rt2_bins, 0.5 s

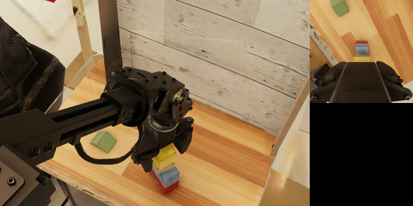R 244 -47 93, 0 1 -100, 84 -54 -1, 50. Camera -12 -155 636, 51 24 -83, 43 -90 0

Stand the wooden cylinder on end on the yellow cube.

0 141 142 166 128 130 122 2
